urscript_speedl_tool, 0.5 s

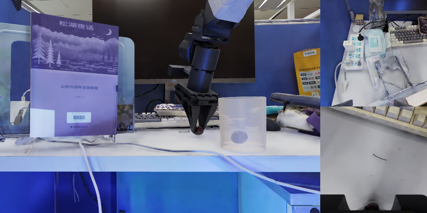R 96 50 519, -17 89 42, 92 -1 39, 23. L -303 -198 377, 1 67 75, 100 0 -1, 74. Camera 73, 0 -1 100, 100 1 0

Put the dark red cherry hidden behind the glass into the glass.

speedl(in_tool([0.037, -0.005, -0.167, 0.01, -0.10, -0.03]), a=5) # right
rq_move(172) # right
speedl(in_tool([0.000, 0.000, 0.000, 0.00, 0.00, 0.00]), a=5) # left
rq_move(1) # left
